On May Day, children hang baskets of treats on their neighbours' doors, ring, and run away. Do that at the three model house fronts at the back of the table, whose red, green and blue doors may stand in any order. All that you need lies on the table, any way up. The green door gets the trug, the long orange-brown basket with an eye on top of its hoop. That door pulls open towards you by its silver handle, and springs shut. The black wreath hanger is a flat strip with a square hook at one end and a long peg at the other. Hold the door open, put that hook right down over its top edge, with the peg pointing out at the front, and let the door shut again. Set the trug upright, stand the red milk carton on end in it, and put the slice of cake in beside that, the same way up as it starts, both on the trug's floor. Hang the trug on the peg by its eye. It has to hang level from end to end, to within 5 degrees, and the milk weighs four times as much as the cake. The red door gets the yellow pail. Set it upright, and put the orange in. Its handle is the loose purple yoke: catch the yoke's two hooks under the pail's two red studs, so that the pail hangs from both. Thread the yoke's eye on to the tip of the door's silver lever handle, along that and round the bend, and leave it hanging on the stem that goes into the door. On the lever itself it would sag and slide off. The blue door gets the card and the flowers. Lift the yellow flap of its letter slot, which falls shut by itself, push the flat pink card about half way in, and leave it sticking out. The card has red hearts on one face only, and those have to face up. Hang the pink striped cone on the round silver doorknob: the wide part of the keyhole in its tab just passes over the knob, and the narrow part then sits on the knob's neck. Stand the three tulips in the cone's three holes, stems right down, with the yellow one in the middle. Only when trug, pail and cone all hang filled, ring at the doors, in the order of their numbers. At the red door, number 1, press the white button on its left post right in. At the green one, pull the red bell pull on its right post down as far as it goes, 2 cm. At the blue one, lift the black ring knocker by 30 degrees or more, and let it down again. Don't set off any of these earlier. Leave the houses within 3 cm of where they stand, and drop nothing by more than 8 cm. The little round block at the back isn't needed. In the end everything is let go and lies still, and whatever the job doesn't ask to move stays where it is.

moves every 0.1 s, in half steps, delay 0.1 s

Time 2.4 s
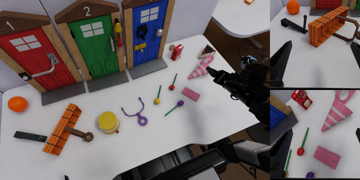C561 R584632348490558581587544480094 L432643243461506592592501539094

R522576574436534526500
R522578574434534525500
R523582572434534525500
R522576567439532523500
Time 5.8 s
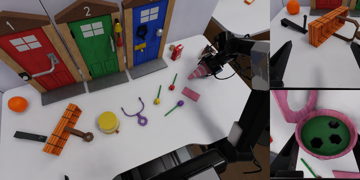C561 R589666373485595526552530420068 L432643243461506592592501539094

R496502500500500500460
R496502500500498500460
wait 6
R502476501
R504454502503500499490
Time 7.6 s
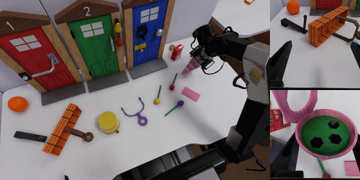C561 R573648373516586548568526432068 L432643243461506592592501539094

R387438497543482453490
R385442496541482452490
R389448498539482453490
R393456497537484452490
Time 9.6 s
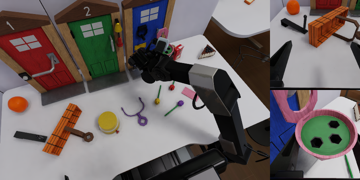C561 R533628372542525588590499457068 L432643243461506592592501539094

hold
R500498506499500502490
R499498513
R500498517498500504490
R498502516
R498502516
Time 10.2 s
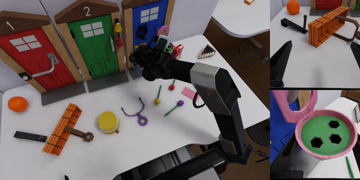C561 R533626374541526587590501457068 L432643243461506592592501539094

R497504514
R496506509
R496506505
R497506503
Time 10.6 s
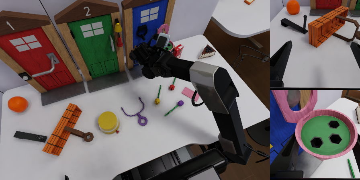C561 R533626376541526587590500457068 L432643243461506592592501539094

R497504503
R497504501
R497504501
R497504501
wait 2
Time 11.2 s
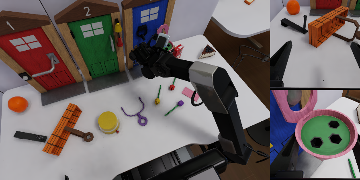C561 R533627376541526587590500457068 L432643243461506592592501539094

hold
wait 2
R496500505
R493498508
R490500513
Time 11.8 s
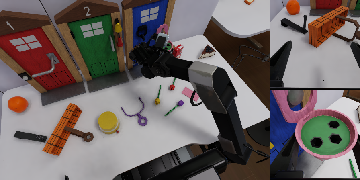C561 R532626377541526588591501458068 L432643243461506592592501539094

R493504517
R494506519
R492502520
R492500520
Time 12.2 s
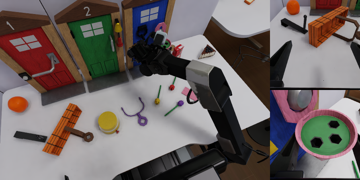C561 R530627380541526587591500458068 L432643243461506592592501539094

R492500520
R494510515
R498522510
R497528501499500502490
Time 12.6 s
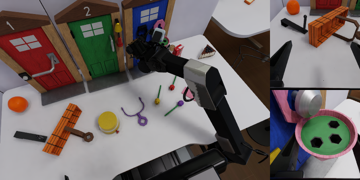C561 R529627383540526588591502458068 L432643243461506592592501539094

R497526497
R497518497
R498516499
R500516500
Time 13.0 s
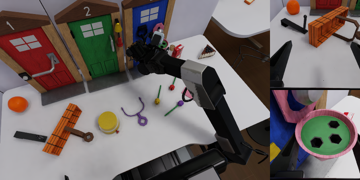C561 R529631383541526587590502457068 L432643243461506592592501539094

R501516498
R501518498
R499510497
R501504498
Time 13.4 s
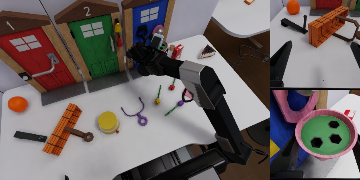C561 R529634383541526587590502457068 L432643243461506592592501539094

hold
hold
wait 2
R499500497501502498520
R498500499500502500520
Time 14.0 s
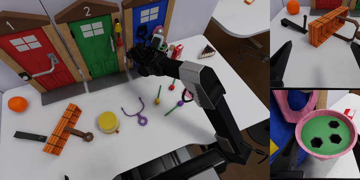C561 R529634383541526587590502457069 L432643243461506592592501539094

R498502499500500500517
R498504499
hold
hold
